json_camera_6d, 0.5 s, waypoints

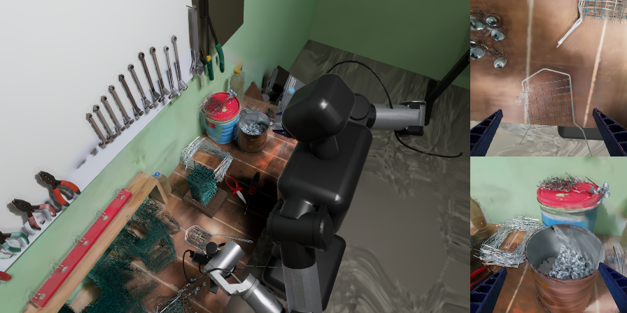R 194 -163 1238, -94 -7 32, 24 -81 53, 103. L -57 451 1041, -12 45 89, 38 -80 46, 103. Camera 1211, 0 -53 -85
{"right": {"position": [0.194, -0.163, 1.238], "rotation": [-0.227, -0.577, -0.784, 0.237, -0.814, 0.530], "gripper": 0.103}, "left": {"position": [-0.057, 0.451, 1.041], "rotation": [-0.918, -0.391, 0.069, 0.377, -0.805, 0.458], "gripper": 0.103}}

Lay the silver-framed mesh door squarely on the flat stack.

{"right": {"position": [0.194, -0.163, 1.238], "rotation": [-0.227, -0.577, -0.784, 0.237, -0.814, 0.530], "gripper": 0.103}, "left": {"position": [-0.029, 0.478, 1.063], "rotation": [-0.954, -0.258, 0.154, 0.300, -0.813, 0.500], "gripper": 0.103}}
